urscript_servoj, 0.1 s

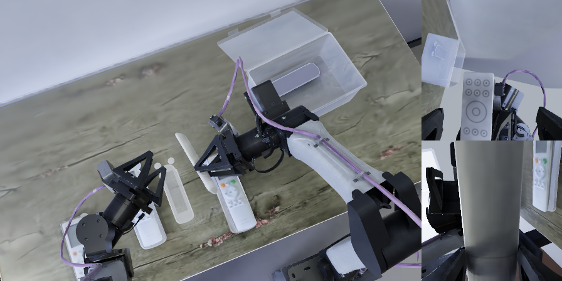R joints 7 92 58 -40 -70 26, 281 -34 201, -2 94 -33, -14 -33 -93, 42. L joints -8 95 19 78 47 -107, 329 60 194, 57 -82 2, 21 17 96, 75. Camera 72 38 1047, 29 -12 -95, -37 -93 0
servoj([0.1293, 1.6036, 1.0141, -0.6916, -1.2144, 0.4496]) # right
rq_move(134) # right
servoj([-0.1371, 1.6636, 0.3302, 1.3630, 0.8245, -1.8634]) # left
rq_move(41) # left

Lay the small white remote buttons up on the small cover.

servoj([0.1423, 1.6071, 1.0173, -0.5560, -1.3222, 0.5765]) # right
rq_move(143) # right
servoj([-0.1594, 1.6344, 0.3382, 1.4086, 0.8369, -1.8650]) # left
